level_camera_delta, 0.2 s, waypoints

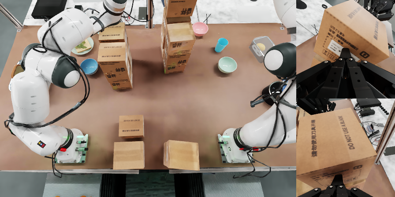R 256 550 806, -69 71 9, 17 4 99, 0. L 79 549 793, 88 42 24, 42 -44 -79, 0. Camera 1025, -1 93 36, 100 1 0

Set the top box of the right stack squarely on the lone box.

R467475467500499504500 L494479458500501500499
